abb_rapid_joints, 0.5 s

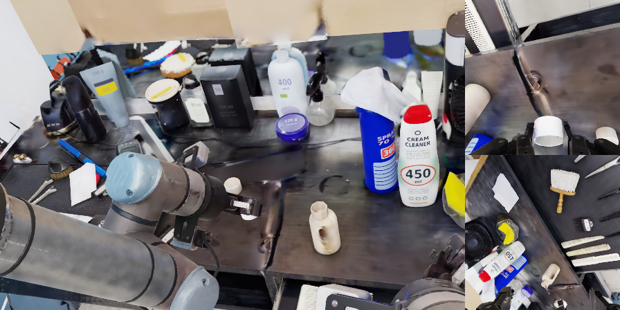R joints 96 -114 135 -151 -72 -65, 408 -43 302, 58 38 -72, -81 30 -50, 88. L joints 81 -69 131 -188 -90 -15, 590 344 77, 59 -9 -80, -5 99 -16, 35. Camera 87 -176 844, 53 54 -66, 54 -81 -23
T_ROB_R: MoveAbsJ [96.0,-114.0,134.7,-151.3,-71.7,-65.2], vmax, fine, tool0;
T_ROB_R: g_MoveTo 87.6;
T_ROB_L: MoveAbsJ [80.7,-69.2,130.9,-187.9,-89.6,-14.5], vmax, fine, tool0;
T_ROB_L: g_MoveTo 34.9;

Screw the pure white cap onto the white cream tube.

T_ROB_R: MoveAbsJ [99.1,-107.4,137.3,-165.9,-69.8,-67.5], vmax, fine, tool0;
T_ROB_L: MoveAbsJ [83.1,-73.3,126.1,-172.5,-96.5,-19.5], vmax, fine, tool0;
T_ROB_L: g_MoveTo 0.0;
